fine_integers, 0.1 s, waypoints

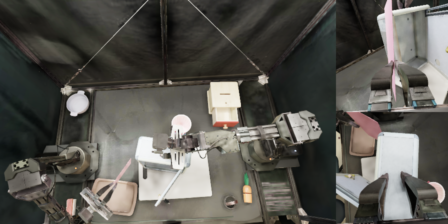R -23 33 304, 5 60 -80, 100 -8 -1, 24. L -126 238 193, 69 -72 6, -70 -69 -16, 0. Camera -166 22 1066, 37 -3 -93, -6 -100 0
-2342,3322,30360,-19359,-17759,-6435,2355,-12645,23769,19266,16680,-8683,19037,49

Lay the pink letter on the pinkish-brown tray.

-2279,3017,28761,-19762,-18106,-6234,2341,-9871,28106,20266,23783,-9833,17923,0
